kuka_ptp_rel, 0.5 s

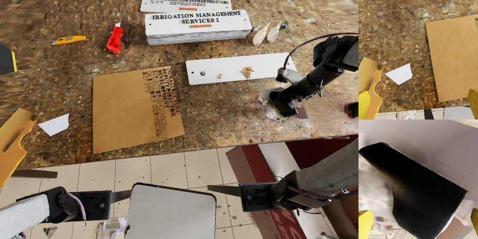R joints -21 111 76 -56 0 -50, 318 -433 36, -3 2 -100, 48 -88 -3, 94. L joints 14 77 99 -84 6 12, 274 358 315, 48 0 -88, 0 -100 1, 94. Camera 52 3 564, 37 -4 -93, -5 -100 2

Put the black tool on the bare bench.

R: PTP_REL {A1 -0.10, A2 1.12, A3 -1.53, A4 2.67, A5 0.00, A6 -0.10}
